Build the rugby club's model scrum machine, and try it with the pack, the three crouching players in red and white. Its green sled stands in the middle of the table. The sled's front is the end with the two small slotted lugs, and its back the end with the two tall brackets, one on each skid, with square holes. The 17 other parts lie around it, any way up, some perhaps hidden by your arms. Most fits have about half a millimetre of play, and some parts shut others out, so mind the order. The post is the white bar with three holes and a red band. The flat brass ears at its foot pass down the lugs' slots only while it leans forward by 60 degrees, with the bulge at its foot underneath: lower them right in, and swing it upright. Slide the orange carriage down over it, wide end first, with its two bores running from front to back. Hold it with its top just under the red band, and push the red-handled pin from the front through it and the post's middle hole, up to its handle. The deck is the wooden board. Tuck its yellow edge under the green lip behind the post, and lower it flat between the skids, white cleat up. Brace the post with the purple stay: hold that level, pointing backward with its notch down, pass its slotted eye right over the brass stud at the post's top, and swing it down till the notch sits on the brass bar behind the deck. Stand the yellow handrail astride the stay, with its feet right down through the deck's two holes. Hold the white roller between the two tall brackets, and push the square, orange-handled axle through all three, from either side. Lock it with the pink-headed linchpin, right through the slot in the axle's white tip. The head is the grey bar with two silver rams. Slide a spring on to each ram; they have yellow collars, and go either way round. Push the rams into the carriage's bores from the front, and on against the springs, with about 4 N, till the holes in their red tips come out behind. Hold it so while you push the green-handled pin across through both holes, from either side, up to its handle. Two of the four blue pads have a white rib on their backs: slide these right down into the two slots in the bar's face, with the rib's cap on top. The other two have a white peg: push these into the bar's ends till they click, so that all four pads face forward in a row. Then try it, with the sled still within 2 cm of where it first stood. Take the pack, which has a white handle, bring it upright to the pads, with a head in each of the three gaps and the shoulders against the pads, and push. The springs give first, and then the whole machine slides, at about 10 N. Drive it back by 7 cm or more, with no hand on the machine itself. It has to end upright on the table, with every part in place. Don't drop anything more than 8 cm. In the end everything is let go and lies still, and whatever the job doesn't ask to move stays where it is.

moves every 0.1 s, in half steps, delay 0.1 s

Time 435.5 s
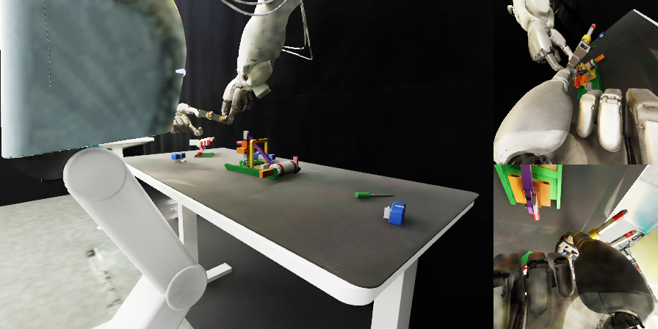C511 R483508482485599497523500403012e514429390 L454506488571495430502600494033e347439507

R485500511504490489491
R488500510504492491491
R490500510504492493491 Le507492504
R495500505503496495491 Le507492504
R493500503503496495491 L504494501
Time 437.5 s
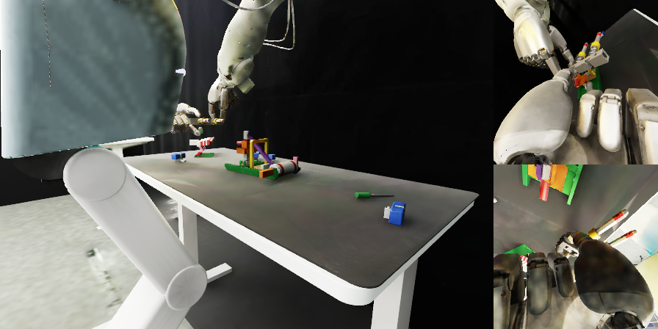C511 R474508487507600505542502409012e509424398 L454506488571495430502600495033e348438508

hold
hold
hold
L507500495
L513500488
L511500488498500498500
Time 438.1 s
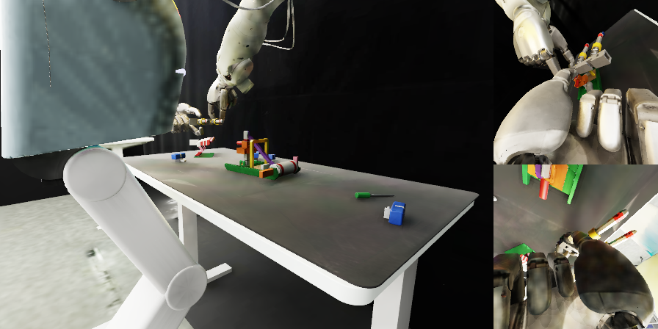C511 R474508487507600506542502409012e509424398 L455506488571495430502600495033e348438508

L510500490
L510502490
L508502491
L506500493
L506500493
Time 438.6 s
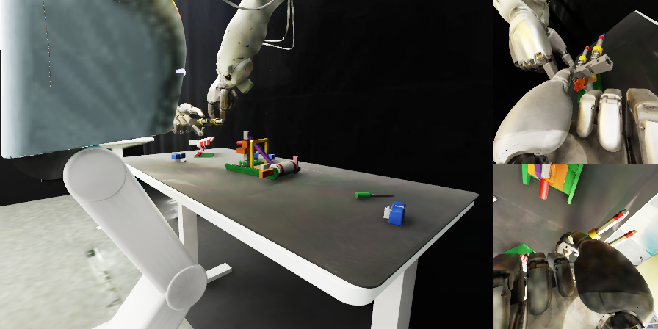C511 R474508487508600506542502409012e509424398 L457506485571493430503600494033e351439509

L508500493
L507500495
L505500495
L505500495
L505500495
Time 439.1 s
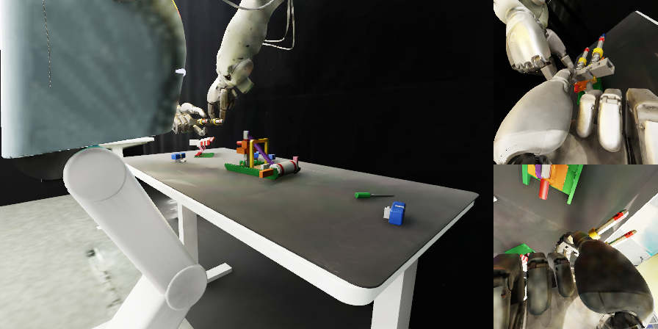C511 R474508487508600506542502409012e509424398 L459506483571493430503600494033e352439510

L505500495
L505500495
L505502495e511492504
L505502495e513492505
L507498495
